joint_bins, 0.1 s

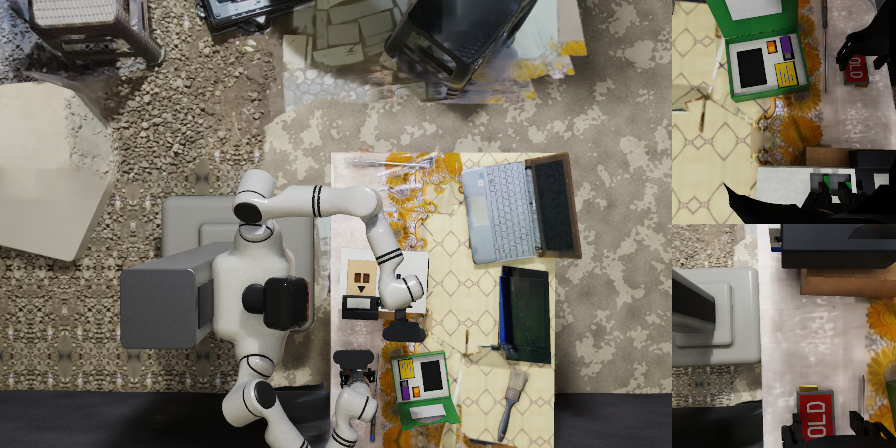R joints 42 63 -114 -118 -95 -98 155, 243 -238 45, 0 1 -100, 100 0 0, 57. L joints -98 -84 133 65 77 85 -154, 333 -41 127, -1 -22 -97, -100 4 0, 14. Camera 201 215 1998, -1 -3 -100, 100 0 -1

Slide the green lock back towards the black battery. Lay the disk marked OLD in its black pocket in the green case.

127 128 128 128 128 128 127 238 128 128 128 128 128 128 128 62
